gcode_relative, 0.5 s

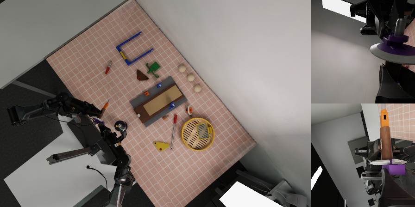R 141 28 342, -1 97 -24, -25 -24 -94, 22. L 169 89 319, 49 -87 10, -24 -24 -94, 20. Camera 341 -178 1400, 9 11 -99, 78 -63 0

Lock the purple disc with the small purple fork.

T1 G91 G1 X-6.8 Y11.0 Z-1.1 A0.0 B0.0 C0.0 S0.0
T2 G91 G1 X-0.3 Y0.0 Z-0.5 A0.0 B0.0 C0.0 S0.0
